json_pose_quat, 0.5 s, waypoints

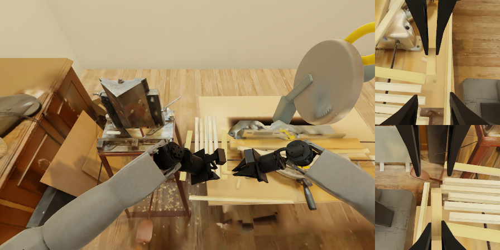R 410 -113 194, -4 77 -63, 100 5 1, 11. L 404 -37 205, 3 -73 -68, -100 -6 1, 35. Base. Head 0 56. Camera 163 63 823, 58 0 -81, 1 -100 1
{"right": {"position": [0.410, -0.113, 0.194], "rotation": [0.309, -0.621, -0.656, -0.297], "gripper": 0.011}, "left": {"position": [0.404, -0.037, 0.205], "rotation": [0.278, 0.669, -0.629, 0.284], "gripper": 0.035}, "base": [0.000, 0.000, 0.000], "head": [0.000, 0.973]}

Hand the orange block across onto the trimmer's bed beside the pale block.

{"right": {"position": [0.409, -0.112, 0.193], "gripper": 0.000}, "left": {"position": [0.403, -0.040, 0.204], "gripper": 0.036}}
